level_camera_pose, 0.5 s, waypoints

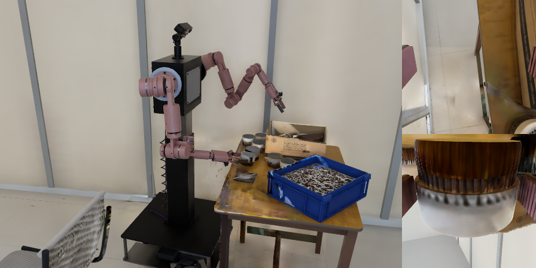R 244 808 1822, 97 16 17, -17 0 98, 77. L 536 657 2240, 55 82 -18, -32 0 -95, 81. Base. Camera 856, 0 34 94, 100 0 0
R561702706597516517483500598077 L634664810555582482468500405081 B500500500

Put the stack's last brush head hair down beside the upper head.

R561703706597516518482500598079
